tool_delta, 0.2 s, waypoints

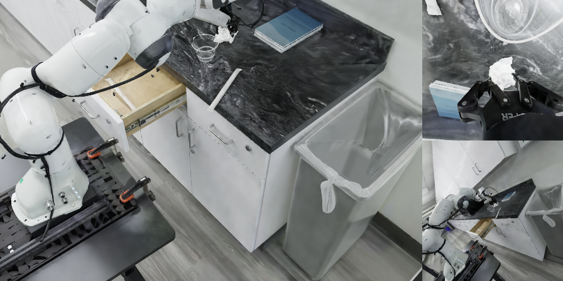R 54 978 1378, 13 98 17, -86 2 52, 55. Camera 1008, 0 76 65, 100 0 0

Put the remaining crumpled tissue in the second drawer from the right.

R481499432501499502460
